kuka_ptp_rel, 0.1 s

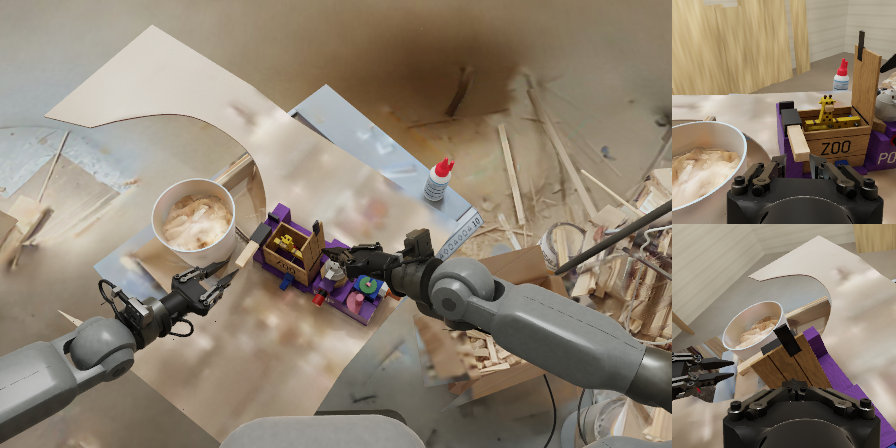R joints 46 22 -90 122 118 -17 8, 477 -41 167, 46 69 -56, 57 -71 -41, 0. L joints 123 14 -60 -123 -74 -4 -7, 469 148 112, 68 -60 -43, -67 -74 -4, 28. Camera 70 -43 1113, 44 -2 -90, -3 -100 1

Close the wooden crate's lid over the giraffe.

R: PTP_REL {A1 0.03, A2 -0.02, A3 0.01, A4 -0.05, A5 0.03, A6 -0.07, A7 -0.03}
L: PTP_REL {A1 -0.22, A2 -0.06, A3 -0.12, A4 0.10, A5 -0.14, A6 0.14, A7 0.31}
L: GRIP(27.0)
